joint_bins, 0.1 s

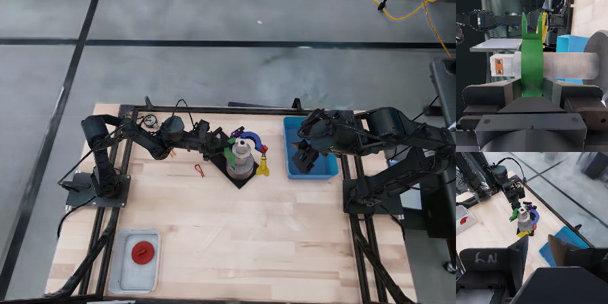R joints 7 81 105 -84 27 37, 53 -164 360, 42 48 -77, 77 -63 2, 32. L joints 31 107 33 75 37 -91, 121 34 169, -12 -99 1, -1 0 -100, 24. Camera -297 23 1031, 42 1 -91, 3 -100 1

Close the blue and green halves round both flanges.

128 128 128 128 128 128 101 128 128 129 127 128 128 0
